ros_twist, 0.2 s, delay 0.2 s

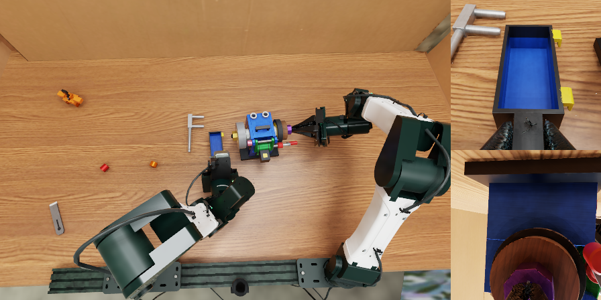R 395 -185 92, 12 91 -40, -99 11 -5, 0. L 314 51 45, 90 8 -44, 8 -100 -2, 16. Camera 62 39 785, 37 -2 -93, -3 -100 1

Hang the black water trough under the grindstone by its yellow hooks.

right_twist: {linear: {x: -0.004, y: 0.044, z: 0.003}, angular: {x: 0.07, y: -0.02, z: 0.11}}
right_gripper: {position: 0.000}
left_twist: {linear: {x: 0.000, y: 0.000, z: 0.000}, angular: {x: 0.00, y: 0.00, z: 0.00}}
left_gripper: {position: 0.000}
